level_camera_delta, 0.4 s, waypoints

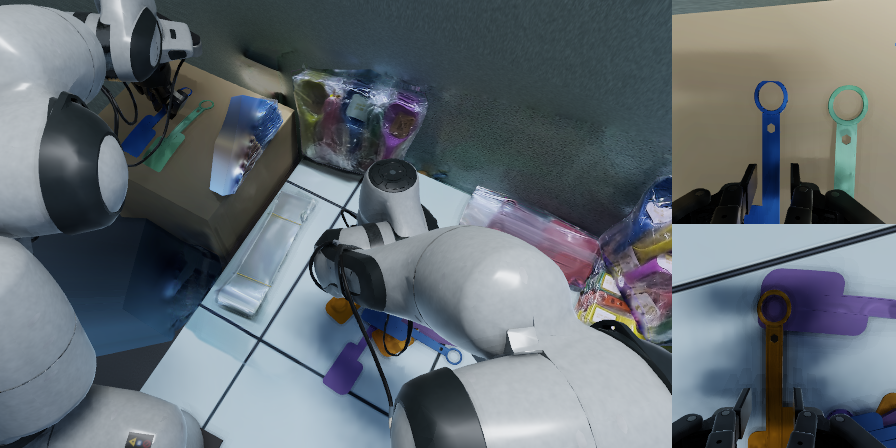R 78 922 385, 0 100 0, 72 0 -70, 39. L -361 790 698, -10 99 10, 86 14 -50, 32. Camera 954, 0 88 47, 100 0 0

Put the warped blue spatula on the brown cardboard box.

R500517503500500500499 L502497501500500500501
